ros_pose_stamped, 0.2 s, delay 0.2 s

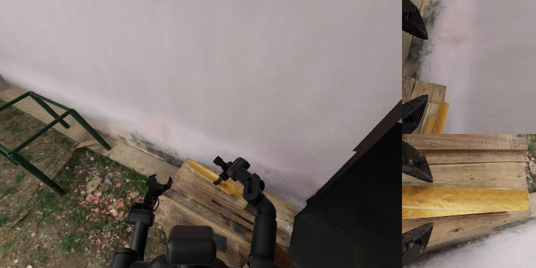R 636 -134 54, 23 35 -91, 83 -56 0, 75. L 594 237 154, 95 -11 -28, -12 -99 -1, 95. Camera -63 -33 1232, 70 2 -71, 5 -100 2
right_pose: {position: {x: 0.6358, y: -0.1342, z: 0.0544}, orientation: {x: -0.862, y: -0.460, z: -0.189, w: 0.103}}
right_gripper: {position: 0.0749}
left_pose: {position: {x: 0.5936, y: 0.2369, z: 0.1543}, orientation: {x: 0.798, y: -0.053, z: 0.599, w: 0.032}}
left_gripper: {position: 0.0946}

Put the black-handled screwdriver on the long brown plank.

right_pose: {position: {x: 0.6330, y: -0.1374, z: 0.0686}, orientation: {x: -0.862, y: -0.459, z: -0.189, w: 0.103}}
right_gripper: {position: 0.0763}
